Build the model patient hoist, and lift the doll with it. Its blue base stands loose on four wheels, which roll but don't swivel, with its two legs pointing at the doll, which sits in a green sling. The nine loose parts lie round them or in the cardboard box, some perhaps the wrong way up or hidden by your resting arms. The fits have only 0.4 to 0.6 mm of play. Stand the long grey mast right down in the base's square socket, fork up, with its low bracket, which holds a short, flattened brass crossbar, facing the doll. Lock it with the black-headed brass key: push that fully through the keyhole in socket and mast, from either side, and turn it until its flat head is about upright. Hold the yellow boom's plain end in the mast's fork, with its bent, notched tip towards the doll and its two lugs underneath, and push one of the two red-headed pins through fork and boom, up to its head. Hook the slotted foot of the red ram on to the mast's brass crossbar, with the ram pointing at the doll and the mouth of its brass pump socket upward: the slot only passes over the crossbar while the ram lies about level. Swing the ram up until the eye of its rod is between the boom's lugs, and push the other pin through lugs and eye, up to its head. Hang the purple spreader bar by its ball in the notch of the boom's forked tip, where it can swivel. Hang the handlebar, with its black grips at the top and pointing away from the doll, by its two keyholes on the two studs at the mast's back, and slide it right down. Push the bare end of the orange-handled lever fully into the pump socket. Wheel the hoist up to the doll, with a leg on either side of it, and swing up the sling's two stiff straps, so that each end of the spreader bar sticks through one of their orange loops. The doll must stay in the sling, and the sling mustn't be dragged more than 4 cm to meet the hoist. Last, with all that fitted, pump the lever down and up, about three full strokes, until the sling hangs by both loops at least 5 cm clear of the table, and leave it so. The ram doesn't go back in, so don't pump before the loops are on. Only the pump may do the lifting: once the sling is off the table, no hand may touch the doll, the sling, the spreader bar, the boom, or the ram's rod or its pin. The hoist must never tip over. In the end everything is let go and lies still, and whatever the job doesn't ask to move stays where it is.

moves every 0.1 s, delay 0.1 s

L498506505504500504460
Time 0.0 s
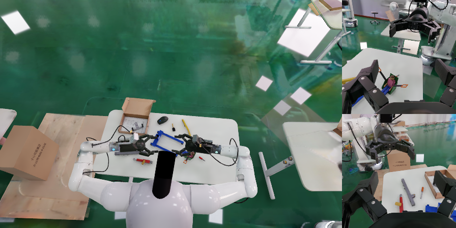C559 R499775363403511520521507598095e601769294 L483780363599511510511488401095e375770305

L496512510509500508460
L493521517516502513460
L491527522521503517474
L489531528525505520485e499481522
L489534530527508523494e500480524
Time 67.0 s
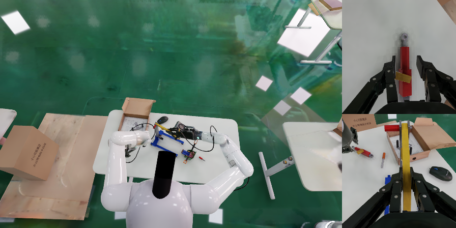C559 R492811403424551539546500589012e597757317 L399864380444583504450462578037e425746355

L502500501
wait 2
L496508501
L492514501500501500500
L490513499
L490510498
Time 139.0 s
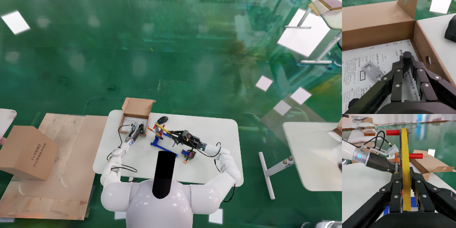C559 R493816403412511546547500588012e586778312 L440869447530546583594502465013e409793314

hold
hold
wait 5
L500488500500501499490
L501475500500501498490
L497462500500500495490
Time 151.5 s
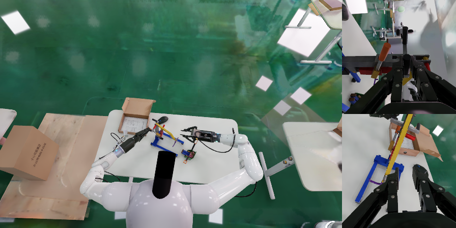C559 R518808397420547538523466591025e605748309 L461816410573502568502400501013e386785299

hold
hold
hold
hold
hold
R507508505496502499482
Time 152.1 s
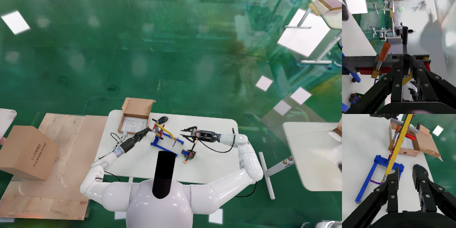C559 R518808397420547538523466591025e604748310 L461816411573502568503400501013e386785299

R514516510492505499482
R523527515486509499489 L509500495
R529534516482512500500 L518500491
R532538515481515501500 L524501487
R532539512480517502500 L527501485
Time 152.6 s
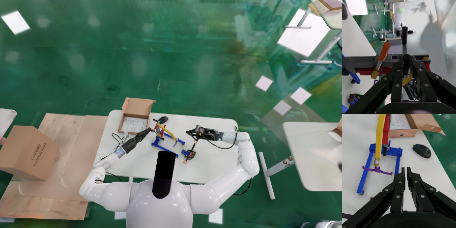C559 R529818403426555539536484592004e601749315 L463816410573502569503400500013e385785297

R534541506481519503500 L527501485
R533539503482520505500 L527501485
R531537498484519505500 L527501485
R524532495487517505500 L527501485
R519524495490514505500 L527501485
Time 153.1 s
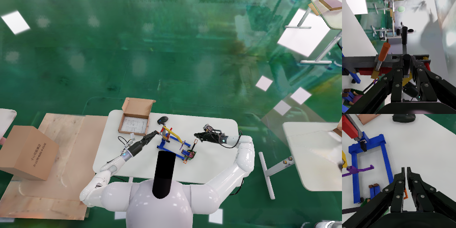C559 R548839407436563544568519571004e597754319 L476816403573502569503400500013e387788289

R520522495492513504500 L527501485
R516520496492512504500 L527501485
R515521495492512504500 L528501485
R512520496492512505500 L524501488
R508520494492512506500 L519501490
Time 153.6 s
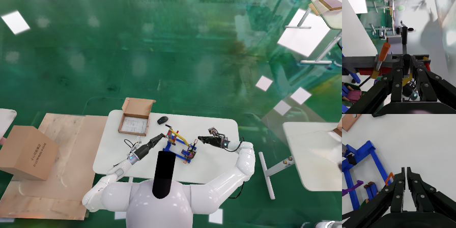C559 R557849406442565549580534549004e598758315 L488816397573502568503400500013e390791284

R498515495493508505500 L510501494
R489509495495503504500 L505501496
R491503498498501502500 L503501497
R495502498 L503501498
R500502498 L503501498
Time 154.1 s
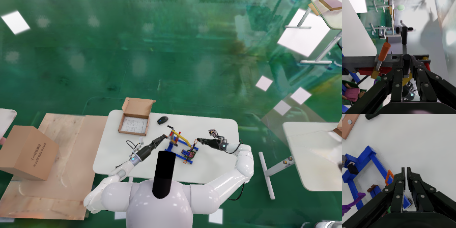C559 R555853405442565550582544538004e598760313 L491816396573502568502400500013e392792282

R502502498 L503501498
R500502498 L503501498
R500502499 L502501498
hold
hold
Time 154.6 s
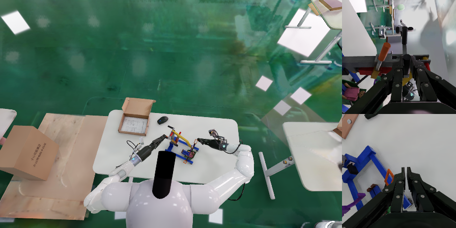C559 R556853405443565550582544537004e599760312 L491816395573502568502400500013e392792282

hold
hold
hold
hold
hold
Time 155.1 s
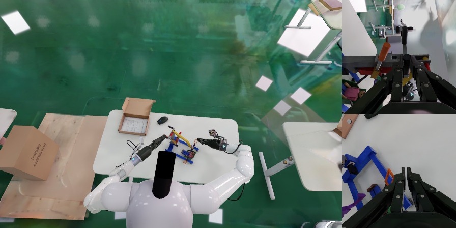C559 R556853405443565550582544537004e599760312 L492816395573502568502400500013e392792282

hold
R497492494
R494484488500499501500
R499482485
R503484485
R499483483
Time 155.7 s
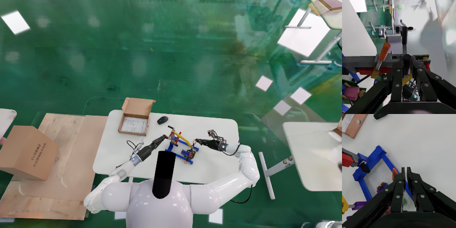C559 R551847400440564549580545539004e604755306 L492816395573502568502400500013e392792282

R500485482
R498488481
R498491480
R498494482
R499496484
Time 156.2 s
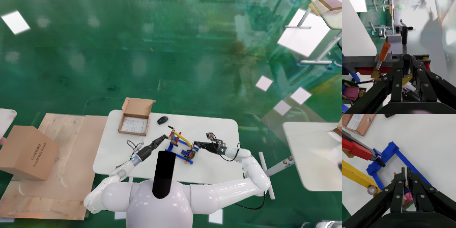C559 R546840391440564549580545539004e610748295 L492816395573502568502400500013e392792282

R502499492
R504501497
R511499507
R518497513
R523500506509499500500
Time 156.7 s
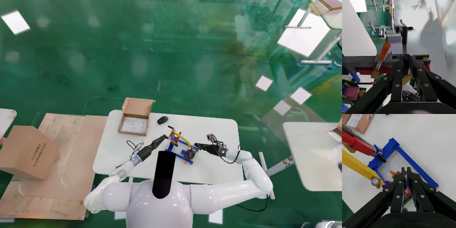C559 R549839389442565549581545538004e611746291 L492816395573502568502400500013e392792282

R526507493516498501500
R518530467513499501500
R505528469506500500500
R494531463508499500500
R491522466513494495500
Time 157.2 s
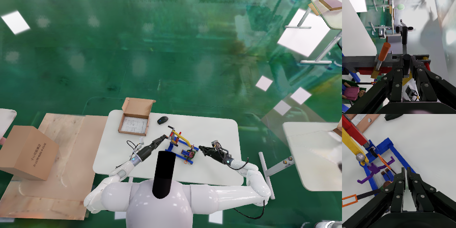C559 R556843385440552561580531552004e610754284 L492816395573502568502400500013e392792282

R483529452508492494500
R478517458506489495500
R480511465505489495500
R481507470505488494500
R480506470504487494500
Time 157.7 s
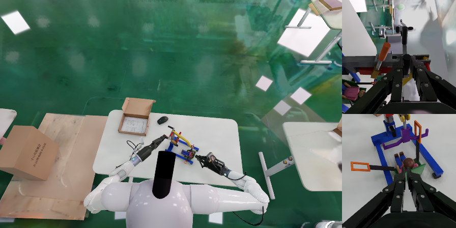C559 R547851367435549558571512570004e609759277 L492816395573502568502400500013e392792282

R478504468505483493500
R473504465506480493500
R473501472507480493500
R475499477506482494500
R478497487506484495500
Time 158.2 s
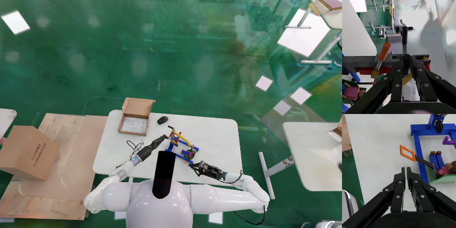C559 R533854350425552540546497589004e609758278 L492816395573502568502400500013e392792282

R479497495505486496500
R482495505504492498500
R485493510503496499500e498505505
R494498507
R498500502
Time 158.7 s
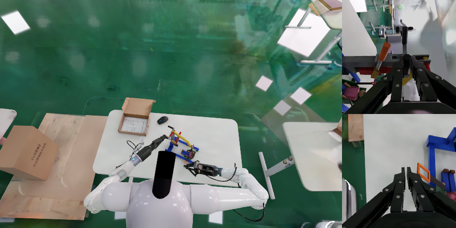C559 R525852349422554531530490595004e609758282 L492816395573502568502400500013e392792282

R500502499
hold
hold
R506495505500498500500
R511488509500495499500
R510481516501496499500
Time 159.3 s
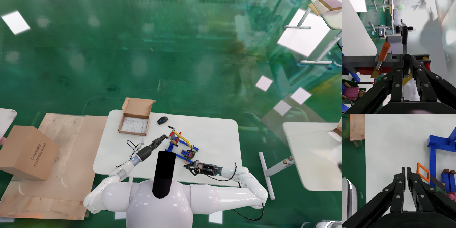C559 R526852349421555528527491596004e609759283 L492816395573502568502400500013e392792282

R507477519
R508480519
R511483520
R510485521
R509486522
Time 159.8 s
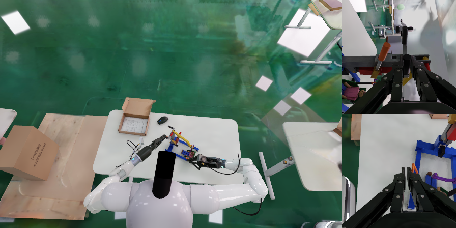C559 R531843357421555527525490596004e609756289 L492816395573502568502400500013e392792282

R508489522
R507492520
R503494515
R502495512
R503496511
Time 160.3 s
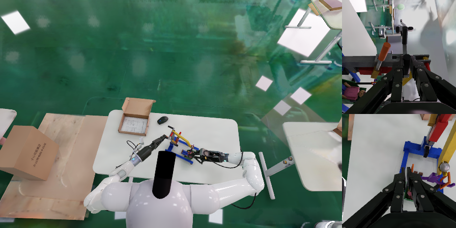C559 R535839366421555527525490596004e606757297 L492816395573502568502400500013e392792282

R503497510
R500497507
R499498503
hold
R498499497
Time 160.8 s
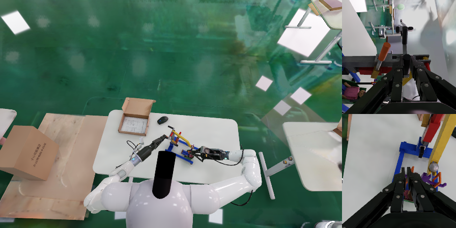C559 R536839369421555527525490596004e605758301 L492816395573502568502400500013e392792282

R497498495
R498499494
R499499494
R500500496
R502500499
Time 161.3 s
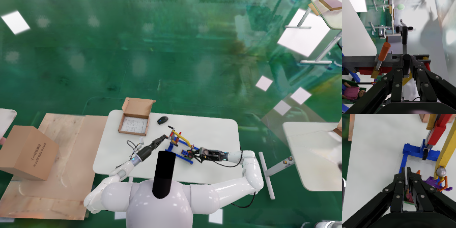C559 R534838367421555526524489596004e606757298 L492816395573502568502400500013e392792282

R502499501
R501499501
hold
R501499501
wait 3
R502491493499500500500 L500500500500500500514
R503482486497499499500 L500500500500500500514
R500466494493498495500 L500499501500500500510
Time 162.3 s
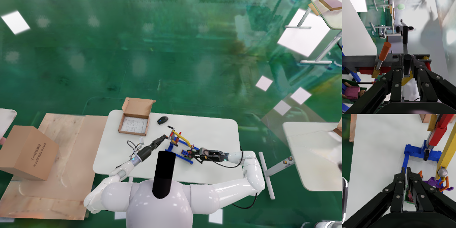C559 R534836364421555525525491597004e607755298 L492817395573503568503400501019e392792282

R495453505489497491500 L499495502
R489444524492497488527 L493495495
R486447534493499486527 L487495489
R482454538497500488519 L480504481501502500500
R481461537499501489505 L475509477501504500500
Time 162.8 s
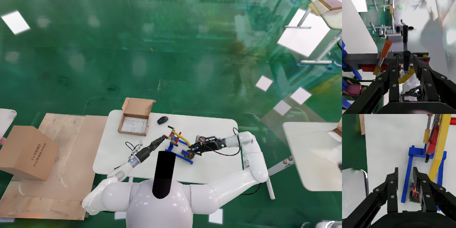C559 R531815370431572512527509596028e606740309 L488817392574502567503400500025e391791281

R481467541499505490500 L487521493504507501500
R478467548501507490500 L502528508508509502500
R477472554502509492500e471465534 L510514514516501504500
R476475557503510494500e468467531 L513499511522493505500
R476477560504511497500 L512501503519488505500
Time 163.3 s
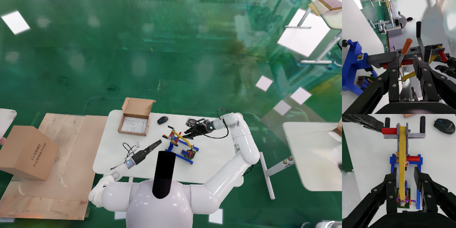C559 R522802393446582519543507590031e594726328 L484828391577497563510402483025e398795289

R474481559504511498500 L510502500517485506500
R468495548502508496500 L512499505513486506500
R459504540502504496500 L516499511509488505500
R460518514501496496500 L513495513506493502500
R466529492499490495500 L511496510
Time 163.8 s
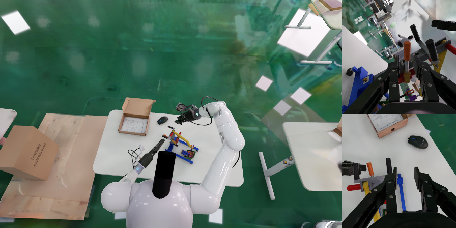C559 R508798418453583530556502583031e577720341 L489829394563488577529412462025e415803283

R477532487498491496500 L504496507
R480527493498494498500 L502496504
R485526499499497499500 L500499502e495499503
R485526501500498499500 L500498502e494498503
R489520501 L497498503
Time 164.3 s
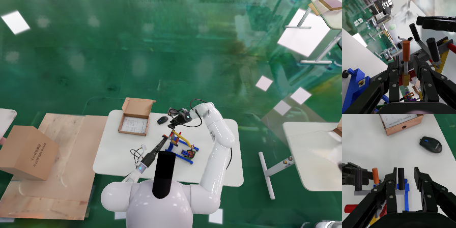C559 R497811416454586524547501588031e568725346 L492829395562486577528412461025e418804284

R492515501 L497498503
R496507501
R499504500
hold
hold
